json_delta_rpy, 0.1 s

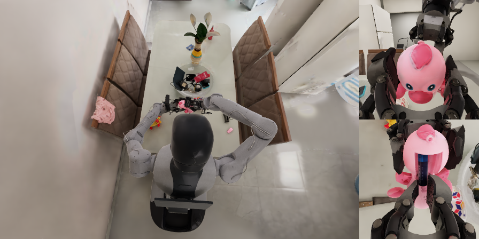R 439 -18 267, 18 66 -73, 98 -9 16, 12. L 446 15 275, 4 -89 46, -100 -5 -2, 69. Camera -35 37 1272, 34 1 -94, 6 -100 2

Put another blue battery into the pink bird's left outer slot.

{"right": {"grip": 0.21}, "left": {"grip": 0.23}}
